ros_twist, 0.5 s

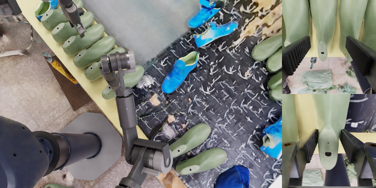R 418 38 93, -3 4 -100, -3 -100 -4, 40. L 455 342 144, -9 0 -100, 0 -100 0, 61. Camera 366 -218 1060, 13 15 -98, 76 -64 0

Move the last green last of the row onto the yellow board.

right_twist: {linear: {x: 0.002, y: 0.062, z: -0.023}, angular: {x: -0.03, y: -0.04, z: 0.06}}
right_gripper: {position: 0.000}
left_twist: {linear: {x: 0.000, y: 0.000, z: 0.000}, angular: {x: 0.00, y: 0.00, z: 0.00}}
left_gripper: {position: 0.062}
